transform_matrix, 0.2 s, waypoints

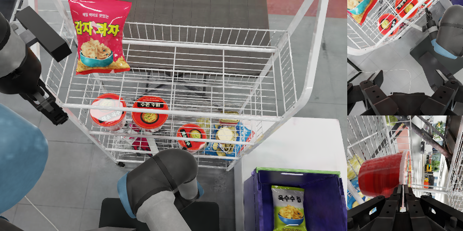R 412 -19 -370, 88 -39 -28, 25 -12 96, 4. L 328 260 312, -2 3 -100, -66 -75 -1, 85. Camera 149 7 756, 36 3 -93, 7 -100 0
right matrix: 0.411 0.254 0.875 0.412 0.912 -0.117 -0.394 -0.019 0.002 0.960 -0.280 -0.370; gripper: 0.004
left matrix: 0.753 -0.658 -0.015 0.328 -0.658 -0.753 0.027 0.260 -0.029 -0.010 -1.000 0.312; gripper: 0.085

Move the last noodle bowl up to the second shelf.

right matrix: 0.446 0.249 0.860 0.409 0.895 -0.126 -0.428 -0.014 0.002 0.960 -0.279 -0.366; gripper: 0.000
